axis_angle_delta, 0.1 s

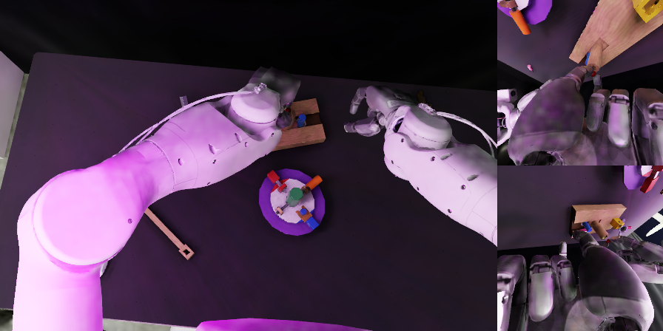R 592 -130 97, 1 35 -94, -95 31 10, 24, tips -46 -78 198, -42 -110 198, -24 -78 97, -4 -79 90, 16 -86 80. L 590 5 109, 1 -17 -98, 100 5 0, 8, tips -39 91 190, -40 107 190, -24 82 99, -5 83 92, 16 87 82. Camera 238 50 953, 26 3 -97, 11 -99 0

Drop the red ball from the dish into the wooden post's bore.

right position: 0.0 0.0 0.0; rotation: 0.74 0.25 -0.63 0.1; gripper: 2.7; index: 0.0 0.0 0.0
left position: -0.1 -0.3 -0.1; rotation: -0.33 0.88 0.35 0.3; gripper: 0.0; thumb: 0.0 -0.1 0.1; index: 0.0 0.1 0.0; middle: 0.0 0.0 0.0; ring: 0.0 0.0 0.0
